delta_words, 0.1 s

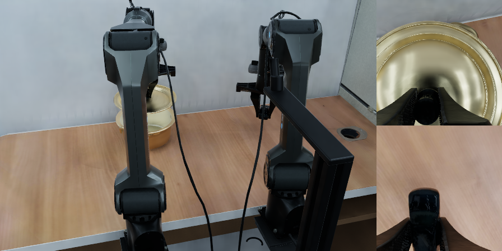R 217 621 1055, 1 100 -1, 96 -1 -27, 28. L -113 546 1032, -2 97 24, 100 0 7, 22. Camera 693, 0 53 85, 100 -1 0

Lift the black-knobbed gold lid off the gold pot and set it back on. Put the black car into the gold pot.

R left 31 up 14 near 3 tipaway 1 ccw 4 tipleft 1 close 11 L left 27 down 1 near 26 ccw 4 close 11
